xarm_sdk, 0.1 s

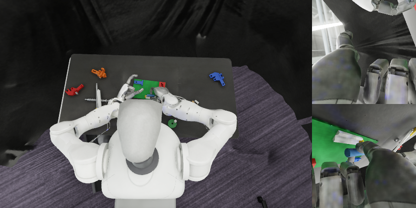R 421 -33 40, 6 48 -88, -99 12 0, 12, tips -34 -89 192, -34 -107 192, -17 -77 100, 3 -78 93, 23 -84 83. L 459 35 143, 31 -95 -2, 91 31 -26, 96, tips -58 44 200, -61 158 197, -20 75 101, 1 77 96, 18 80 85. Camera -9 -42 1240, 30 -2 -95, -2 -100 1
right.set_servo_cartesian([421.0, -33.0, 39.9, -179.7, 28.9, -96.6])
right.set_gripper_position(107)
right.move_thumb(-34.5, -88.6, 192.2)
right.move_index(-33.9, -107.5, 192.3)
right.move_middle(-17.2, -77.3, 99.8)
right.move_ring(2.7, -78.4, 93.2)
right.move_little(22.6, -83.7, 83.4)
left.set_servo_cartesian([458.9, 35.4, 142.6, -95.1, 74.9, -166.5])
left.set_gripper_position(850)
left.move_thumb(-57.8, 43.9, 200.0)
left.move_index(-61.2, 157.7, 197.0)
left.move_middle(-19.6, 74.9, 100.6)
left.move_ring(0.8, 77.0, 95.7)
left.move_little(18.0, 80.4, 85.3)

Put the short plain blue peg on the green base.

right.set_servo_cartesian([420.0, -32.1, 39.9, -179.8, 29.3, -97.0])
right.set_gripper_position(0)
right.move_thumb(-34.5, -88.5, 192.2)
right.move_index(-33.9, -107.4, 192.3)
left.set_servo_cartesian([457.8, 34.6, 138.6, -94.9, 75.0, -166.4])
left.move_thumb(-57.7, 43.9, 200.0)
left.move_index(-61.2, 157.8, 197.0)
